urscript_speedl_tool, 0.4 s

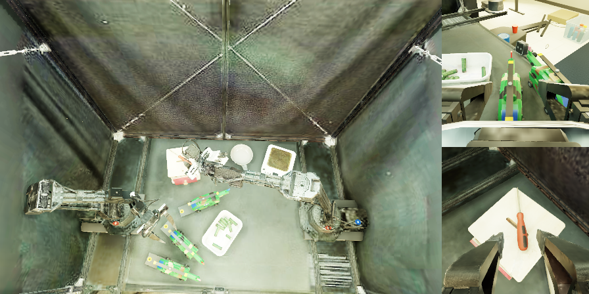R -145 1028 435, -66 56 50, 59 -2 80, 39. L -214 1091 118, 67 43 -60, -66 -2 -75, 62. Camera 1244, 0 90 43, 100 0 0

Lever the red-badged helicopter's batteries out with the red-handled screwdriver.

speedl(in_tool([-0.004, 0.000, 0.007, -0.01, -0.01, -0.02]), a=5) # right
rq_move(92) # right
speedl(in_tool([-0.008, 0.001, 0.002, 0.00, -0.02, -0.01]), a=5) # left
rq_move(0) # left
